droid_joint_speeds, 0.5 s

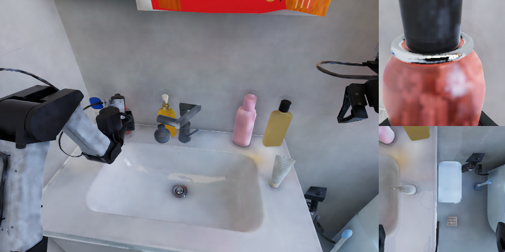R joints -13 78 97 -84 -5 -11, 278 -360 307, 44 -1 -90, -2 -100 0, 98. L joints -8 126 52 67 -22 -2, 534 295 103, 97 23 -10, 23 -97 -1, 45. Camera -79 -21 554, 77 7 -63, 8 -100 0

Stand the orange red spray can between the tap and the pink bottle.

[0.00, 0.00, 0.00, 0.00, 0.00, 0.00, 0.00, -0.59, -0.48, -0.82, 0.27, -0.61, -0.08, 0.65]
